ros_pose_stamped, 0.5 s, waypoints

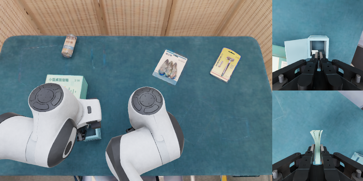R 378 -14 146, 1 -1 -100, -62 78 -2, 11. L 360 201 164, 0 0 -100, -96 -27 -1, 2. Camera 243 8 859, 37 2 -93, 8 -100 1
right_pose: {position: {x: 0.3778, y: -0.0135, z: 0.1462}, orientation: {x: -0.331, y: 0.944, z: -0.007, w: 0.003}}
right_gripper: {position: 0.0110}
left_pose: {position: {x: 0.3596, y: 0.2006, z: 0.1638}, orientation: {x: -0.798, y: 0.603, z: 0.000, w: 0.003}}
left_gripper: {position: 0.0023}

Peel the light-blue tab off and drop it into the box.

right_pose: {position: {x: 0.3772, y: -0.0116, z: 0.1426}, orientation: {x: -0.330, y: 0.944, z: 0.000, w: -0.001}}
right_gripper: {position: 0.0000}
left_pose: {position: {x: 0.3617, y: 0.2007, z: 0.1621}, orientation: {x: -0.798, y: 0.602, z: 0.001, w: 0.001}}
left_gripper: {position: 0.0000}
